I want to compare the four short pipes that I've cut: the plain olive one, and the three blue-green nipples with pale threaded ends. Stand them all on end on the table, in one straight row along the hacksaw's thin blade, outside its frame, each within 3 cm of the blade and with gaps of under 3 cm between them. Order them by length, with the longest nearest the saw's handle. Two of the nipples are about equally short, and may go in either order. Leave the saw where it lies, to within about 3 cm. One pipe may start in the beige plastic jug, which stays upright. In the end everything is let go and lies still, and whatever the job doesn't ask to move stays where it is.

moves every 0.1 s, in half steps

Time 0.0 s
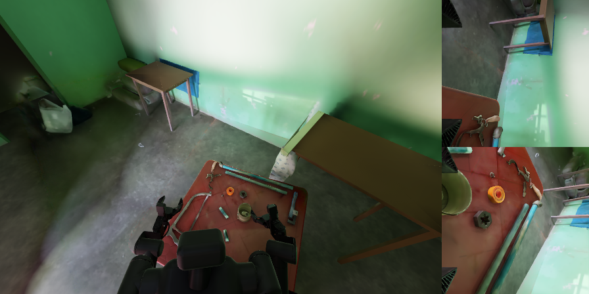C548 R565763363476556580596499529108e566753239 L429766382512527596599500488108e415757237

R493506496486500496460
R485512493472500492460
R479504499480494490460
R485496505493494493460
R493496500491502496476e586454518
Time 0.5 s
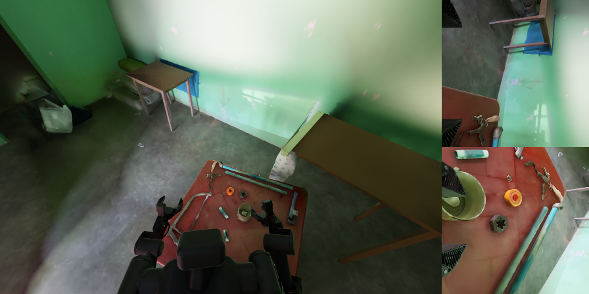C548 R562767361478568570595499531058e577751249 L429766382512527596599500488108e415757237

R486502496477504495486e650408566
R488504485464508489495e682368594
R477502473452508486500e704322615
R465500458442508484500e708282639
R463508440429512480500e694258664
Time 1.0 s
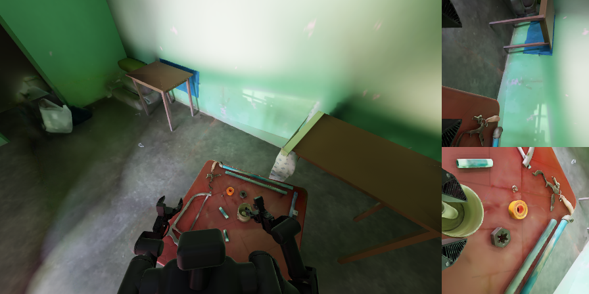C548 R551771364476573563592498538049e593741259 L429766382512527596599500488108e415757237

R472526422418520476500e657264680
R491552406409530467500e602308685
R530558410416536465500e566346652
R546566413421534461500e528396630
R535566427432528461500e492450609
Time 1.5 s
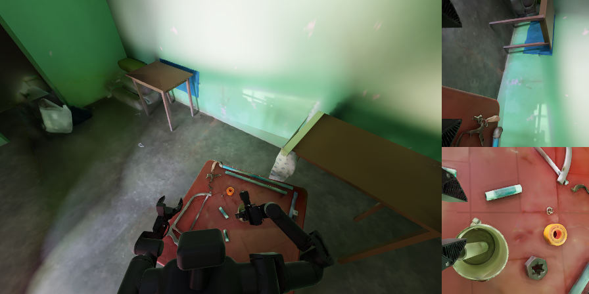C548 R539776355483592536594504533049e607720283 L429766382512527596599500488108e415757237

R501552451454514472500e472490587
R458538473472502489500
R443536478477500495500
R438538474477500495500
R465522487486500496500e484478547
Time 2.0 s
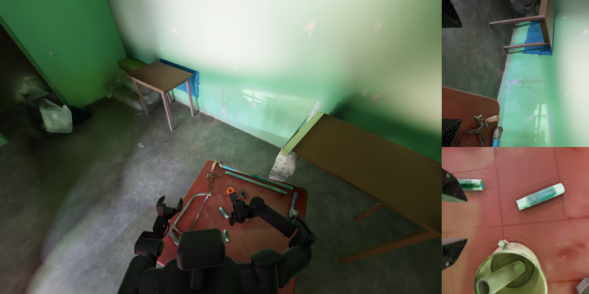C548 R532788344499600505597500526049e598721300 L429766382512527596599500488108e415757237

R469520489489500495500
R460530481483502494500
R440540471479500496500
R467522488488500497500
R473520490489500498500
